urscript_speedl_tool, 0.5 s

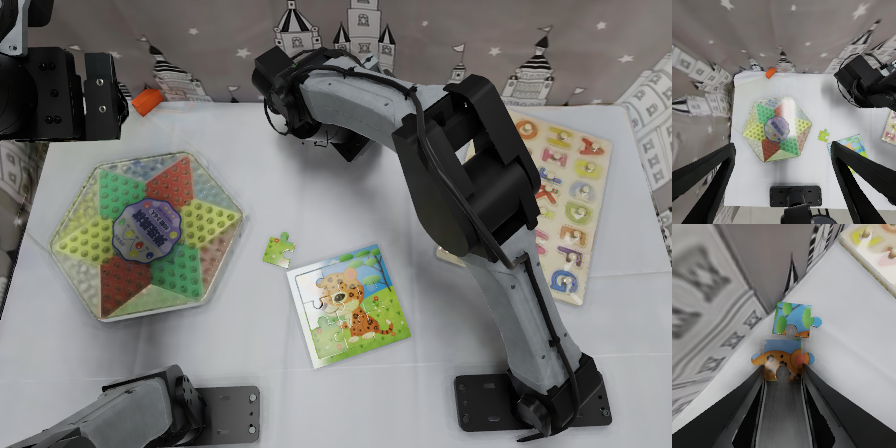R 57 670 419, 48 78 40, 63 1 -78, 38. L -244 370 251, -2 88 47, 100 0 5, 98. Camera 684, 1 94 35, 100 -1 0

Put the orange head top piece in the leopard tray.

speedl(in_tool([-0.002, 0.053, -0.094, 0.23, -0.03, -0.28]), a=5) # right
rq_move(166) # right
speedl(in_tool([0.000, 0.000, 0.000, 0.00, 0.00, 0.00]), a=5) # left
rq_move(0) # left
